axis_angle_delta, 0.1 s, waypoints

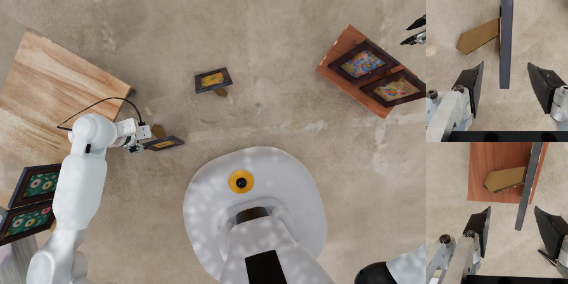R 432 -591 366, -13 17 -98, -71 67 22, 45. L 357 297 224, -33 -9 -94, -94 4 33, 45. Camera 467 -19 1162, -20 8 -98, -31 -95 -1

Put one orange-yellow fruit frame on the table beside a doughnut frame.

right position: 0.0 0.0 0.0; rotation: 0.83 -0.31 -0.45 0.1; gripper: 4.6
left position: -0.6 -0.6 -1.4; rotation: 0.16 0.97 -0.19 0.2; gripper: 4.6
